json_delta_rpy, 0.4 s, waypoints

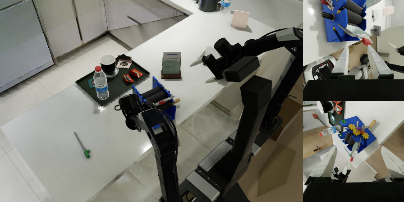R 306 -164 251, 63 28 -72, -68 -25 -69, 97. L 335 123 207, 35 -77 -54, -12 -61 79, 40. Camera -235 649 1148, 48 -45 -75, -69 -73 0

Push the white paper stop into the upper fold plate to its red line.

{"right": {"position": {"x": 0.3, "y": -0.6, "z": -0.1}, "grip": 1.00}, "left": {"position": {"x": -12.5, "y": -44.8, "z": 8.5}, "rotation": {"roll": 17.3, "pitch": -16.3, "yaw": -18.5}, "grip": 0.40}}
